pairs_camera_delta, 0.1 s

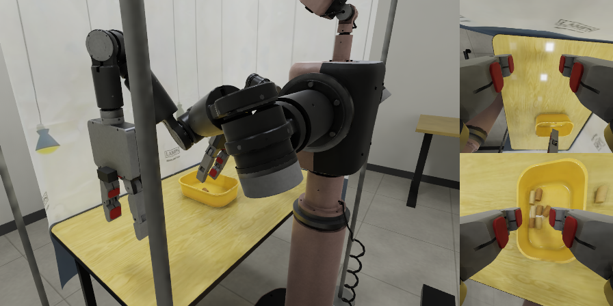R -93 98 1096, -42 84 34, 55 -6 83, 65. L -254 179 676, -1 93 36, -80 -22 56, 104. Camera 561, 0 -94 -34

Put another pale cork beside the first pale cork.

R: position x=+7 y=+30 z=+7 rotation rx=+2.0 ry=-1.3 rz=-1.9 grip=-42 | L: position x=+0 y=+0 z=+0 rotation rx=+0.0 ry=-0.1 rz=+0.0 grip=+2
